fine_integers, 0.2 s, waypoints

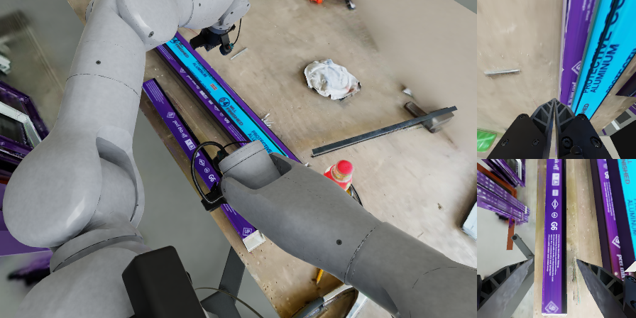R 211 235 74, -2 34 -94, 100 7 0, 70. L 382 689 73, -6 43 -90, -99 -14 0, 0. Camera 103 -13 735, 23 42 -88, 87 -49 0
21139,23508,7399,-19530,-20977,-3473,7036,38211,68870,7253,-21148,18437,4811,0

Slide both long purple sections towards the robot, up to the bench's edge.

21041,23333,6399,-19514,-21006,-3424,7102,38211,68870,6453,-21236,18433,4718,0
